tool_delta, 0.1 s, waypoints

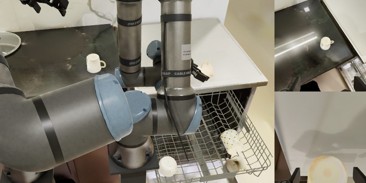R 289 793 1005, 72 62 32, -40 -1 92, 88. L -276 432 864, 14 88 46, 96 -1 -28, 88. Camera 805, 0 67 74, 100 0 0

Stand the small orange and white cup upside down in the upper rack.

R500500499500501499460 L500500501501500499500
